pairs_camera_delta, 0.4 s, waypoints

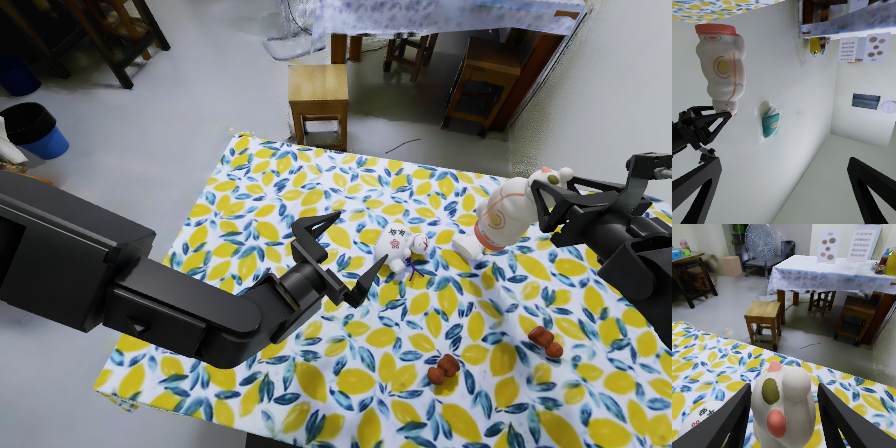R 328 -58 448, -17 -68 71, 98 -14 10, 51. L 33 22 464, 73 -57 39, -69 -64 34, 99. Base. Camera 646, 0 -52 -86

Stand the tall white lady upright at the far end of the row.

R: position x=+53 y=-6 z=-2 rotation rx=+0.5 ry=+6.5 rz=+11.6 grip=-40 | L: position x=-58 y=-7 z=-4 rotation rx=-0.3 ry=+0.4 rz=-0.6 grip=+1 | base forward=+0 left=+0 turn_left=+0.0
